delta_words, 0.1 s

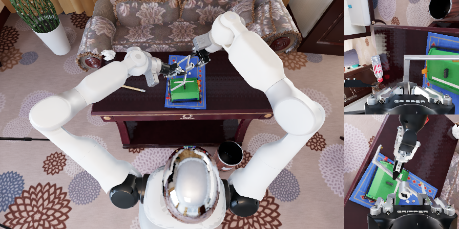R 103 721 652, -27 91 31, -39 -40 83, 44. L 68 783 633, 71 63 32, -67 74 3, 10. Camera 1054, 0 89 46, 100 -1 0

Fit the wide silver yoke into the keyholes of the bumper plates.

R left 3 down 22 away 5 tipnear 1 open 1 L right 0 close 10
